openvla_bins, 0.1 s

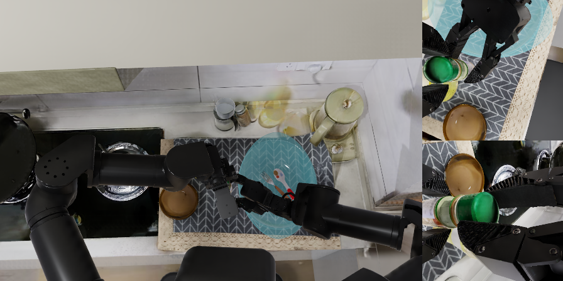R 49 149 1234, -67 -17 72, 44 -88 20, 45. L 32 122 1159, 13 27 96, -94 34 3, 41. Camera 1381, -2 -38 -92

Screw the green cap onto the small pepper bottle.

128 128 128 128 128 128 0 128 128 129 128 128 128 0
